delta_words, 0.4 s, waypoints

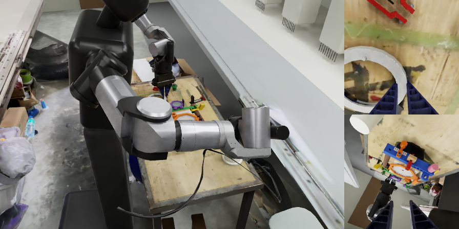R 143 662 755, -16 67 72, -76 38 -53, 24. L -43 891 1302, -1 100 0, 90 1 43, 14. Camera 905, 0 62 79, 100 0 0

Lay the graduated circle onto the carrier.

R left 11 up 5 away 27 tipaway 5 ccw 1 tipright 2 open 5 L right 3 up 30 ccw 1 close 14
